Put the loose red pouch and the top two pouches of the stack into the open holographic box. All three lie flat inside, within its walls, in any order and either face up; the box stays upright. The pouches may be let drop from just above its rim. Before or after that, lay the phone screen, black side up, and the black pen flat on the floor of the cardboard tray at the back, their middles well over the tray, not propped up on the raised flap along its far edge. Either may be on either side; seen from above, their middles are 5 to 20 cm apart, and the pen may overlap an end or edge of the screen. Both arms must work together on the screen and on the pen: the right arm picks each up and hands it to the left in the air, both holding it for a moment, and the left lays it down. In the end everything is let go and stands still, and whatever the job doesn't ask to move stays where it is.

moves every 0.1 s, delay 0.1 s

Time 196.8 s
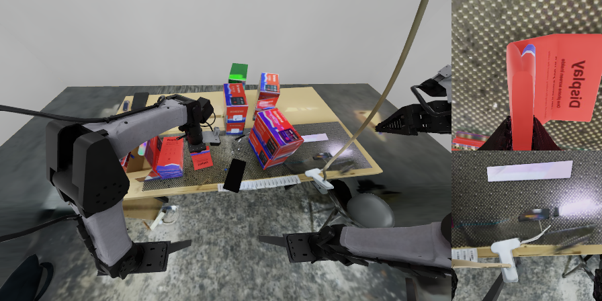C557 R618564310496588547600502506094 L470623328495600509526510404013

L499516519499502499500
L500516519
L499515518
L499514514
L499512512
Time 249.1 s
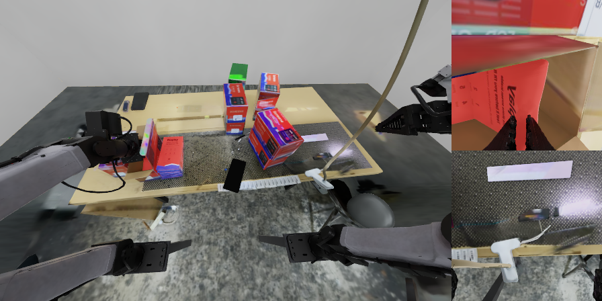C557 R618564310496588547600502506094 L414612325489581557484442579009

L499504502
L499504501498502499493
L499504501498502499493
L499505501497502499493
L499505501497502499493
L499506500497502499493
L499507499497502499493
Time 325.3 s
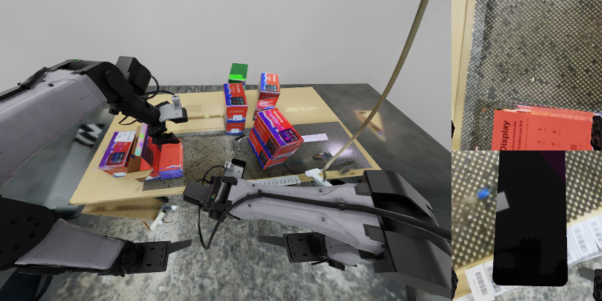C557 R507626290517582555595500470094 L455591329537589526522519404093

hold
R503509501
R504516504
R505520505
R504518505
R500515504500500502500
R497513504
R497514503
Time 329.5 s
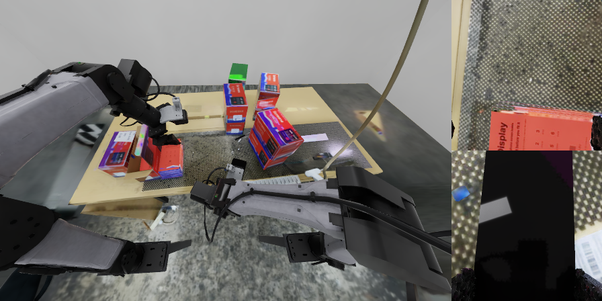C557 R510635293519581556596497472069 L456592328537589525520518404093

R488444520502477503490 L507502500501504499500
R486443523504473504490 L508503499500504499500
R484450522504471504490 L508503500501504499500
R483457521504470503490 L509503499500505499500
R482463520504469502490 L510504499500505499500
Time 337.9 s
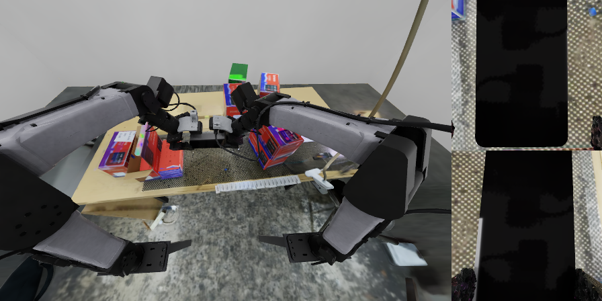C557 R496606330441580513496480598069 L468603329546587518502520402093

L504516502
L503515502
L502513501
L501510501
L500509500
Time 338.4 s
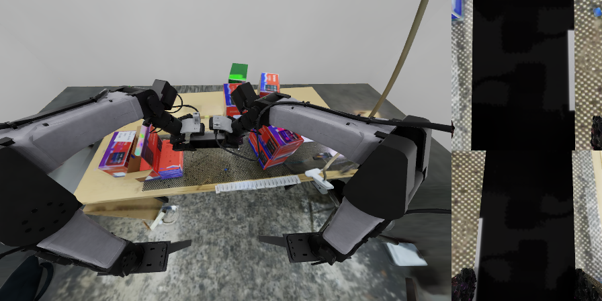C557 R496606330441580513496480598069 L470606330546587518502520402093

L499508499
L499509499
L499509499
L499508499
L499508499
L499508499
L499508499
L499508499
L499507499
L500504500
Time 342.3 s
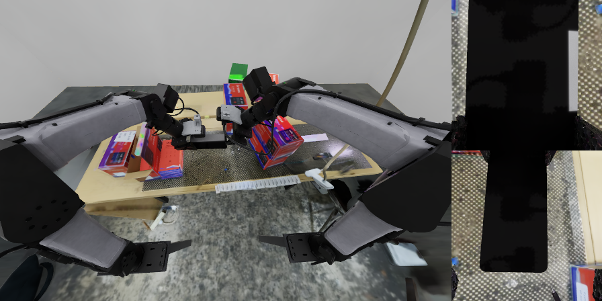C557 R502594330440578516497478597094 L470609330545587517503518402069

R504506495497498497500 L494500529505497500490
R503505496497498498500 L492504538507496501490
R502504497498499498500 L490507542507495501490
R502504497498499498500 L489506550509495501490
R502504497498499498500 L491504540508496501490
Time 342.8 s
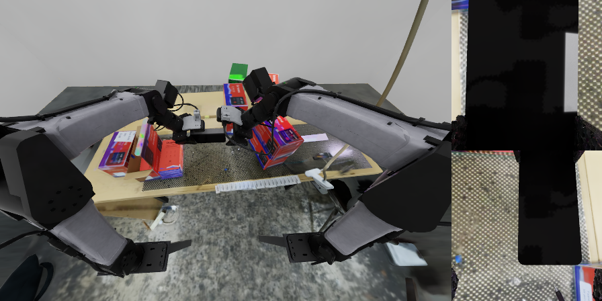C557 R502595329440579515497479598094 L468609338545587522505522403069

R502504497498499498500 L490504540508496501490
R502504497498499498500 L490504543508496501490
R502504497498499498500 L489505553510495501490
R502504498 L489506541508495501490
R501503499 L490510539507495501490
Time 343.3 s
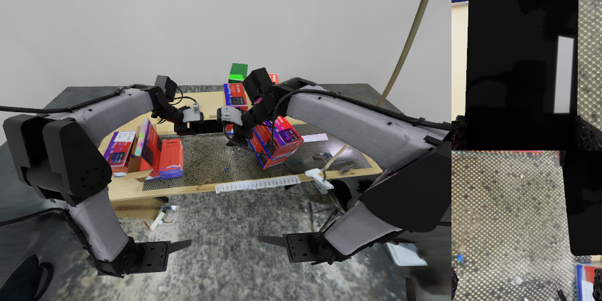C557 R503595329441579515497480598094 L465612355543584532510530405069

R501502500 L491512541507496501490
L491514550508496501490
R500502502 L491523549506496501490
R500502502 L491528545505496501490
R499502502 L493529539504497501490
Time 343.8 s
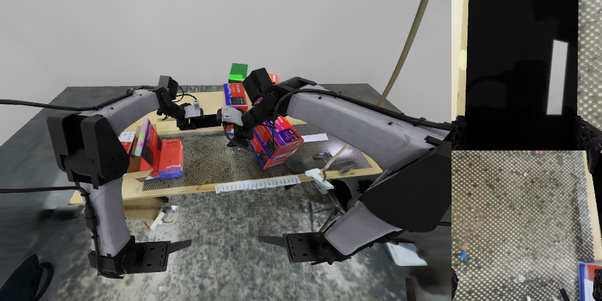C557 R503595328442580514496480598094 L462617367542583537513535407069

R499502502 L495521529503498501490
R499502502 L494518525504498501490
R499502502 L493515522504498502490
R499502502 L493515521504498502490
R500502502 L492517520504498502490
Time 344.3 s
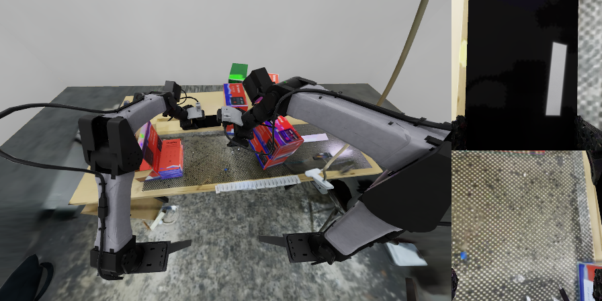C557 R503595328441580514496480598094 L461626376541583539514536408069

R500503502 L493517516503498502490
R500504501 L493515515503498502490
R500504501 L493512515504498502490
R500504501 L494509514504498502490
R500504501 L496505511503499500490
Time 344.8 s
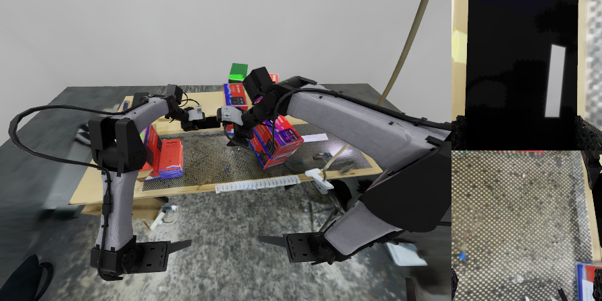C557 R503595328441580514496480598094 L461631379539583539514537408069

R500504501 L498504507
R500504501 L499503505501499499490
R500504501 L499503505
R500503501 L499503505
R500502501 L499504505
L499504505
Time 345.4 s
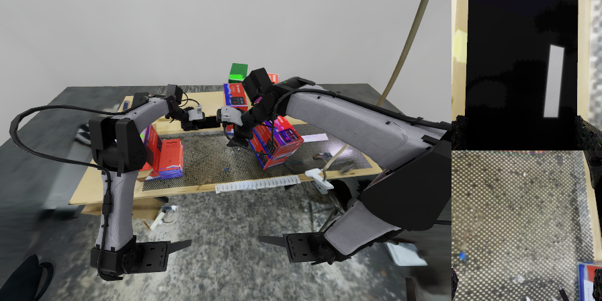C557 R503596328442580513495480598094 L461631379539583540514538408069

L499504505
L499503505
L499503505
L499503505
L499503505
L499503505
L499503505
L499503505
L499503505
L499503505
L499503504
L499500503
L500498502
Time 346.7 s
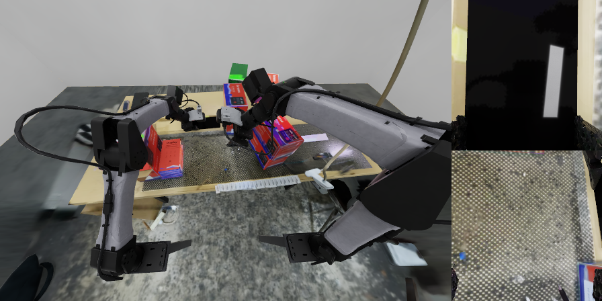C557 R503596328442580513495480598094 L460632380539583540514538408069

L500498502
L500498502501500499515
L500498502501500499515
L500498501501500499512
hold
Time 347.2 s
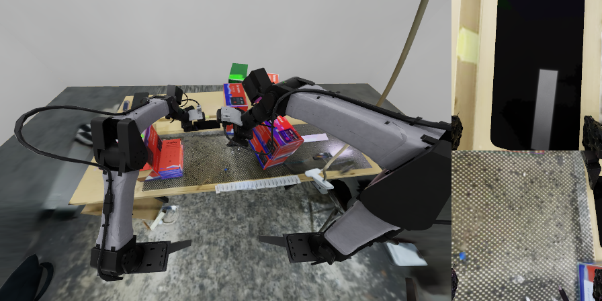C557 R503596328442580513495480598094 L460631381539582542514539409083

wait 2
L500501498
L500501498
L500501498
L500501498
L500501498
L500501498
L500501498
L500501498
L500501498
L500501498
L500501498
L500501498
L500501498
R500501500499505501460 L499499497
R500503500498511501460 L499497496
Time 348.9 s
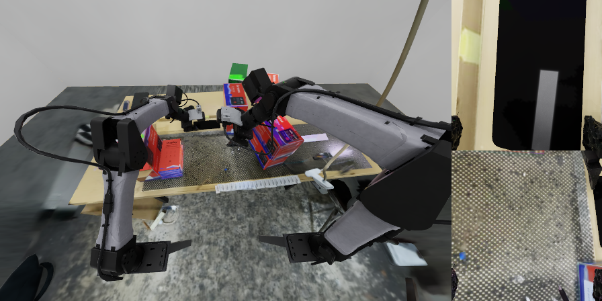C557 R503596328442580513495480598094 L460631381540582542514540409083

R501505500497519502460 L497493496
R502506499497524502466 L496490494
R501499499499528503475 L495486493
R498489501502529504491 L494482491
R498486503503530505500 L493477489
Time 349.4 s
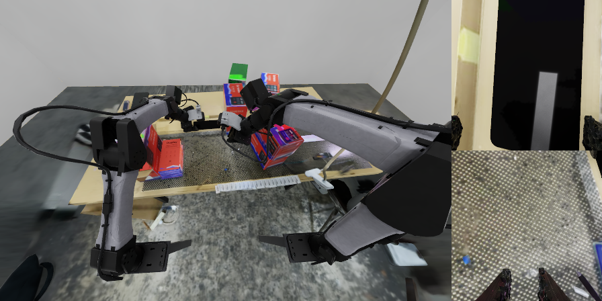C557 R504602328446582518515488598021 L460631381541581541515539409083

R500488504502531505500 L493471488
R501492504501532505500 L494466487
R502492503501532505500 L497461487
R502492503502533505500 L499460486
R503490503502533505500 L501462485
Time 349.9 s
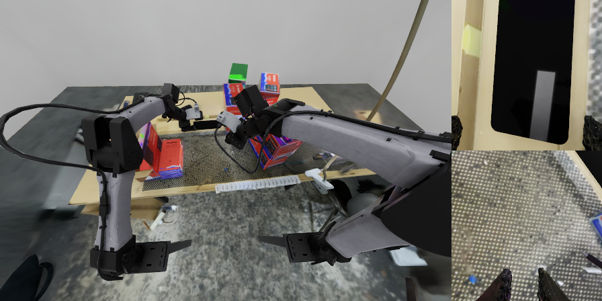C557 R503603328454583532546491588021 L459629378541582541515538409083

R504490504503533505500 L503464484
R505490504502533505500 L504466483
R506492503502533504500 L504466484
R506493503502533504500 L505466483
R506495502501533503500 L507466482
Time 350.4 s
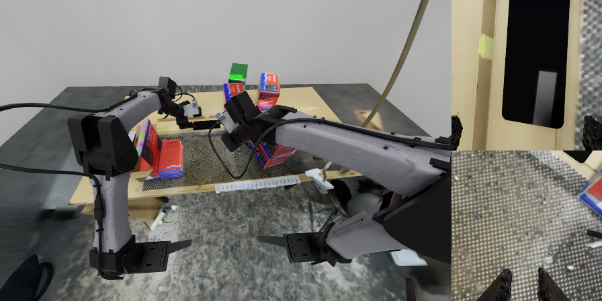C557 R503604328467583545576496564021 L458620376541581542515539409083

R506497502501533503500 L508465481
R507499504500534503500 L507466480498500502500
R508503504500534502500 L505467479498499502500
R510506505501533502500 L503468478497499503500
R511507505503533503500 L501464479498499503500
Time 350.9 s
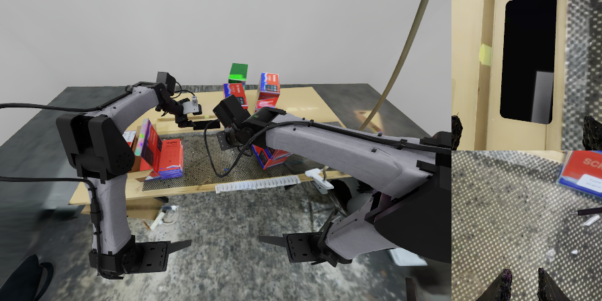C557 R502605329480583553594501534021 L460615372541582540514537408083

R512507507505532504500 L499464478498499504500
R512506509507532504500 L498463478498499505500
R511505511509532505500 L495463478498500506500
R510504511510532505500 L494463477498500506500
R510503512511531506500 L493466475498501506500
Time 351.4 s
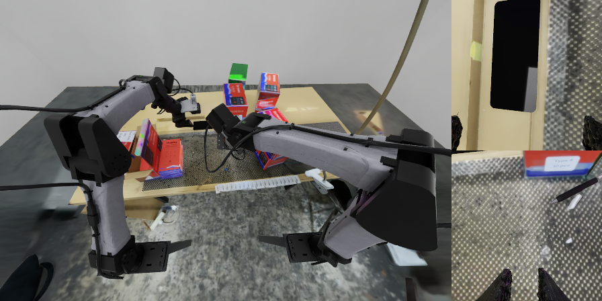C557 R505610331496581558600506499021 L459610367539585535514532406083

R509502513511531506500 L491468474497501507500
R510502512511531506500 L489470475498502507500
R510502512512532505500 L487471475497502508500
R512504509511531504500 L486472475497502508500
R513505507510531503500 L485472474497502508500
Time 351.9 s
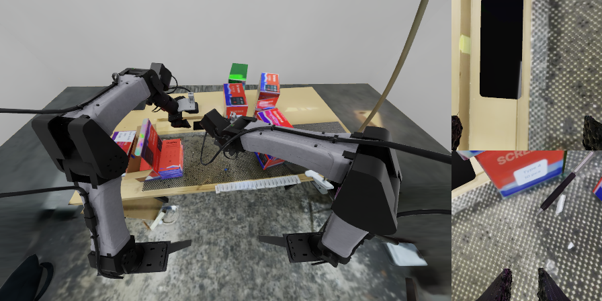C557 R506613336509577563592517466021 L457607361536588530512528405083

R515506506509531503500 L484473474497502508500
R516505505509531502500 L482473473497502508500
R517506504509531502500 L482473475497502508500
R518506503509531501500 L482473476497502508500
R520509508509530500500 L483471477499502508500
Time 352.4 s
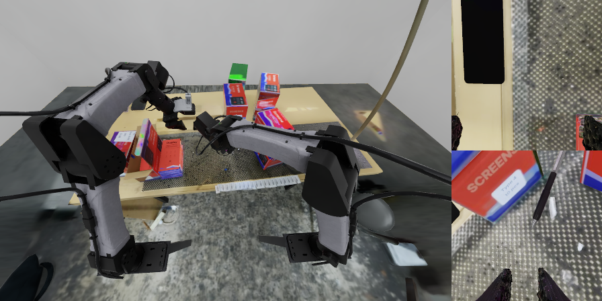C557 R506617341522574563575528440021 L454605356533591524509522403083

R522511512510530499500 L482471477499502508500
R524512514508523497500 L484473479500502508500
R526512514506516494500 L486473482501501507500
R526508513505510493500 L488474485501501506500
R521505513504506492500 L489475486501501506500
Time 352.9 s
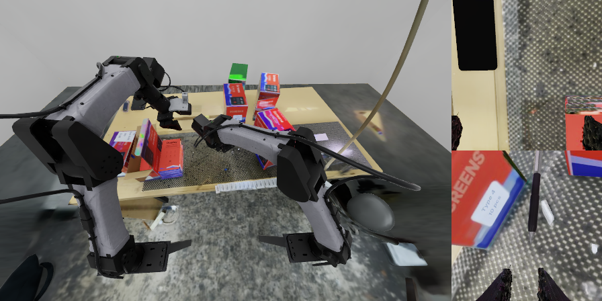C557 R508624347536572559552538423021 L450602353529593521506520402083

R516503511504504493500 L490476487501501505500
R512502510504503493500 L490480486501501505500
R511501509504503494500 L491482486501501505500
R509499505504502494500 L493484487500501504500
R509498501503502495500 L495487486499501503500
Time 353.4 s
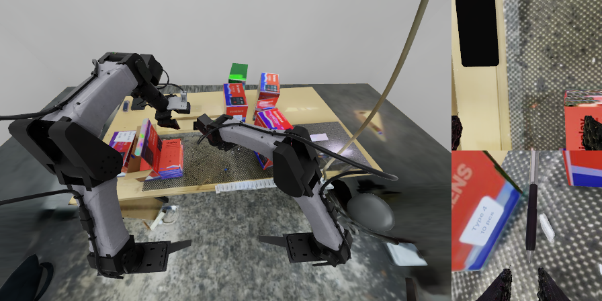C557 R511627350539572558549537421021 L449600352527594522506521402083

R508497498502501495500 L497490486498501502500
R508498497501501495500 L498491486
R508498497501501495500 L498491486
R508498498501501495500 L498491486
R509498498501501495500 L498490487
R509498497501501495500 L498489487
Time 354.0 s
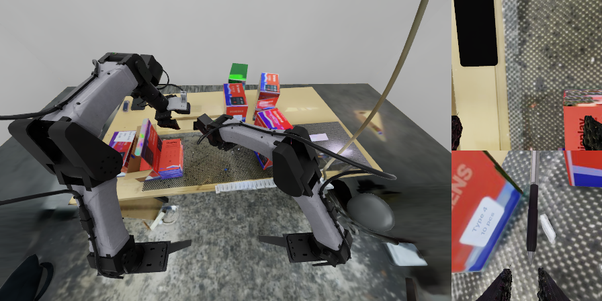C557 R511627350539572558549537421021 L449600352527594521506521402083

R508498498501501495500 L498489487
R509498498501502495500 L498489487
R508498497501501495500 L498489487
R508498497501501495500 L498489487
R509498498501501495500 L498489487
R509498498501501495500 L498489487
R509498497501501495500 L498489487
R508498497501501495500 L498490488
R508498497501501495500 L498491490
R509498498501501495500 L497495494
R508498498501501495500 L497499496
R509498497501501495500 L498501497
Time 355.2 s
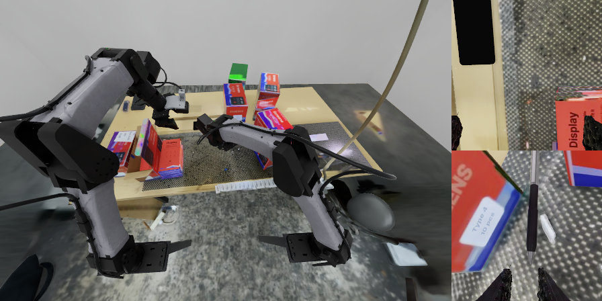C557 R511627350539572558549537421021 L449597350527594521505520402083

R508498498502501495500 L498501498
R509498498501501495500 L498501498
R509498498501501495500 L498501498
R508498497501501495500 L498501499
R508498497501501495500 L498501499
R508498497501501495500 L498501499
R509498497501501495500 L498501499
R509498497501501495500 L498501499
R508498497501501495500 L498501499
R508498498501501495500 L499501499
R508498498501501495500
R508498497501501495500
R508498497501501495500
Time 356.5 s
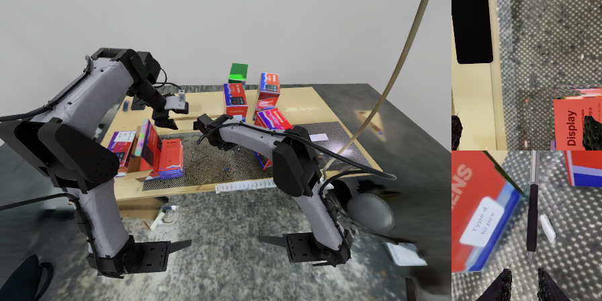C557 R511627350539572558549537421021 L449597349527594520505520402083

R508498498501501495500
R509498497501501495500
R508498498501501495500
R508498498501501495500
R508498498501501495500
R508498498501501495500
R508498497501501495500
R508498497501501495500
R507499497501501496500
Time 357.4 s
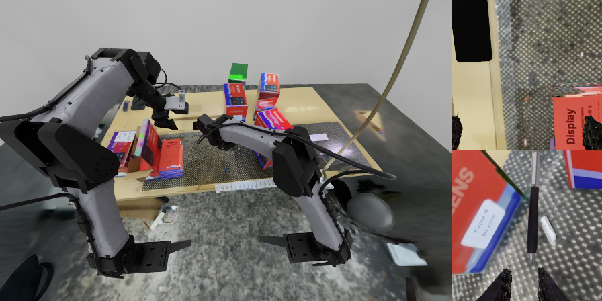C557 R511626350539571559549538422021 L448597349526595520505520402083

R507500497500501496500
R506500496500501497500
R506500496500501497500
R506500496500501497500
R506500496500500497500
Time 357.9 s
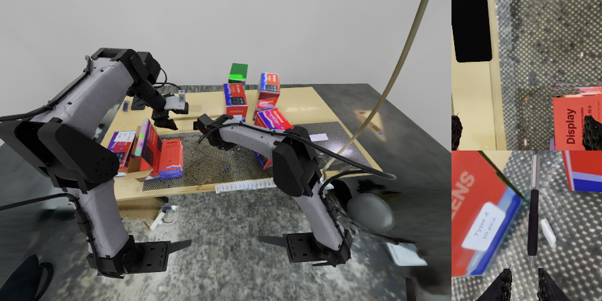C557 R512626350540570559549538422021 L448597349526595520505520402083

R505500496499500497500
R505499497500500497500
R504497498
R504497498
R504497498
R504497498
R504497498
R503497498
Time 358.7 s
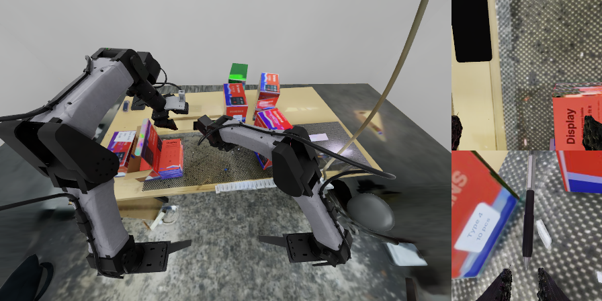C557 R513627350541570558549537421021 L448597349526595520505520402083

R502496499
R501495499
R501496499
R504502504499502499500
R507507509498503498500
R508510511498504498500
R509515511497503498500
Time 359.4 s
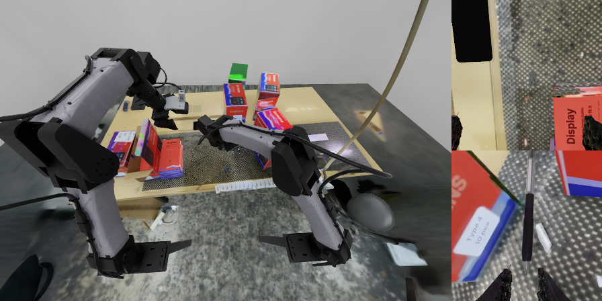C557 R513627350542570558549536421021 L448597349526594520505520402083

R509517507497503498500
R505514506497502498500
R502510505
R501509505
R503510504
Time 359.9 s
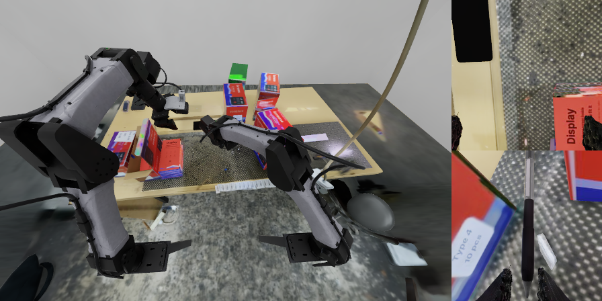C557 R515632354545570556547535419021 L448597349526594520505520402083

R503512505
R502513505
R501510505
R499507505
R498506504
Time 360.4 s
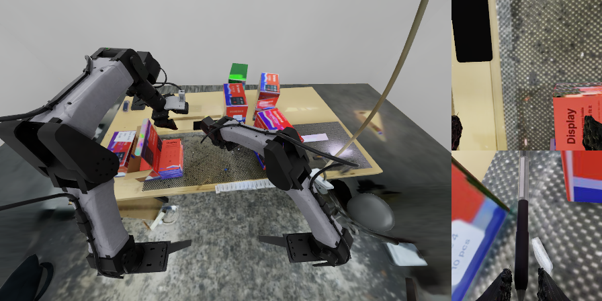C557 R516634354546570555547533418021 L448597349526594520505520402083

R498506504
R498506504
R499506504
R499506504
R499506504
R499506504
R499505503
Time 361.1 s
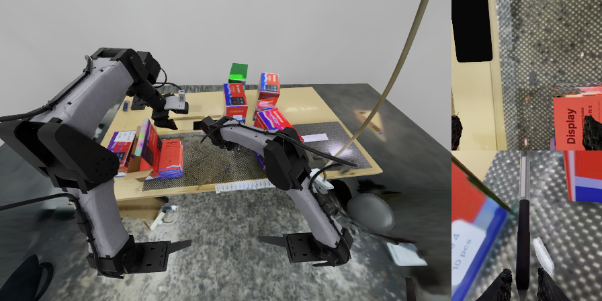C557 R516634354546570555547533418021 L448597349526594520505520402083

R499506503
R499506503
R499505503
R499506503
R499506502
R499505502
R499506502
R499506502499499500480
R499506502499499500480
R499505502499499500493
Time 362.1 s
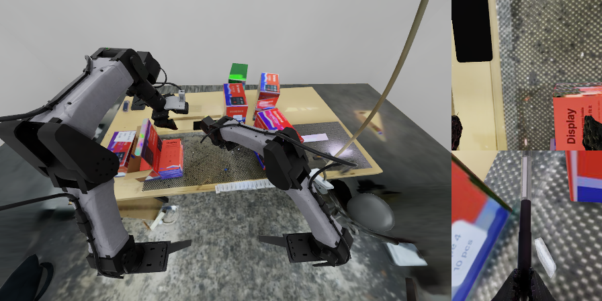C557 R516634355546570555547534418008 L448597349526594520505520402083

R499505502499500500493
R499506502499500500493
R499505502
R500505501
R500505501
R500505501
R500505501
R500505501
R500505501
R500505501
R500505501
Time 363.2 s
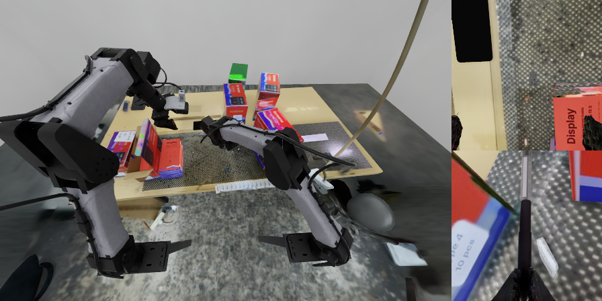C557 R516634355546569555547534418008 L448597349526594520505520402083

R500505500
R500505500
R501505499
R501505498
R501505498
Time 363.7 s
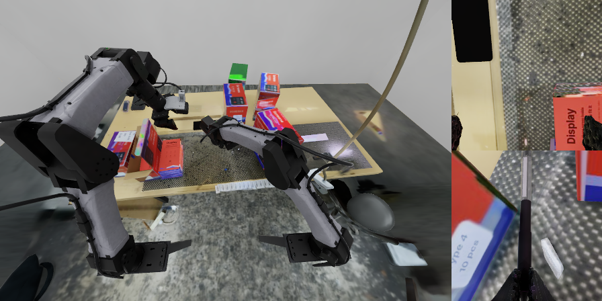C557 R516634356546569556546535419008 L448597349526594520505520402083

R501505498
R501505498498499500514
R501505498498499500506
R501505498
R501505498
R500505497
R500505497
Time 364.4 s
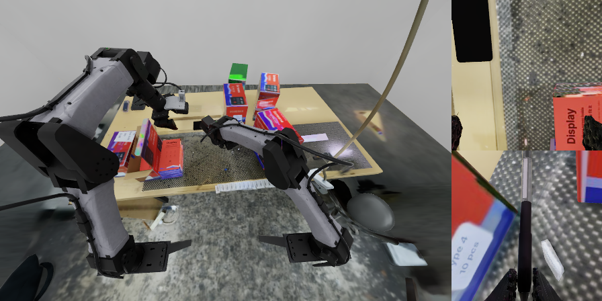C557 R516634356546569556546535418014 L448597349526594520505520402083

R500505497
R500506498496499501500
R500506498495498501500
R500506498493498501500
R499506499492498502500
R499507498491498502500
R499507496491498501500
R499508494490497501500
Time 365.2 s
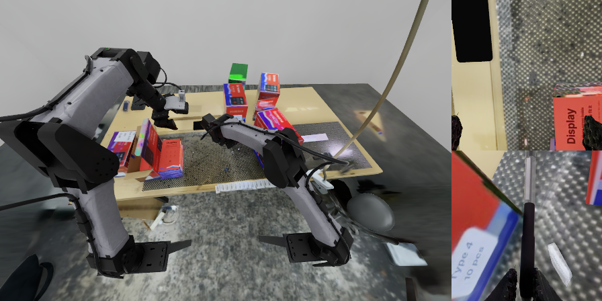C557 R516634357545571554546533418014 L448597349526594520505520402083

R499508494490497501500
R500508494491497501500
R499508493492498500500
R499508493493498500500
R500507493494499500500
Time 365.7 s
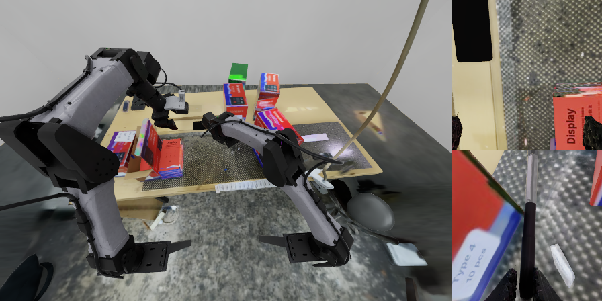C557 R516634358544574551547530417014 L448597349526594520505520402083

R500507493494499501500
R500507493494499501500
R500507493494499501500
R500507493495499500500
R500507493495499500500
